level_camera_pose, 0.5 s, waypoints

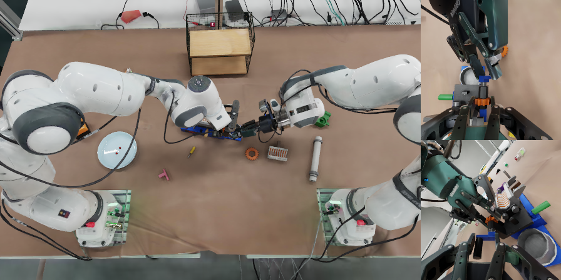R 90 934 359, -92 37 -15, 19 73 66, 40. L 32 945 378, 23 97 -4, -19 0 -98, 30. Camera 1055, -2 94 33, 100 2 0
R522734340408537485519573566040 L508736344523597496481500402030

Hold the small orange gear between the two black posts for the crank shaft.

R519734341406525478510586550000 L509736344523597496481500402000
